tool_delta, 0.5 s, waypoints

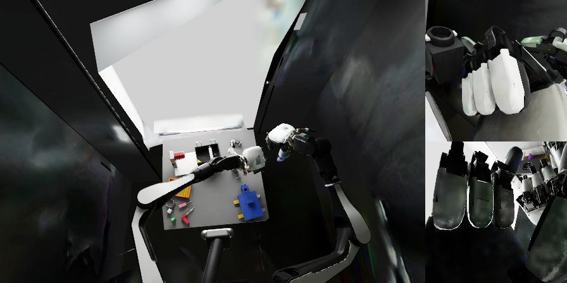R 252 994 415, -53 75 -40, 40 -19 -89, 46, tips 47 104 72, 52 36 79, 23 78 2, 36 76 -13, 48 75 -28. L 162 1069 398, 29 95 -15, 92 -23 32, 33, tips 30 -105 65, 35 -50 71, 9 -85 -1, 27 -83 -16, 40 -82 -29. Camera 1189, -2 90 43, 100 2 0

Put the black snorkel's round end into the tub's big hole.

R469508525520461500506t500500500i500500500 L504482371465527489467
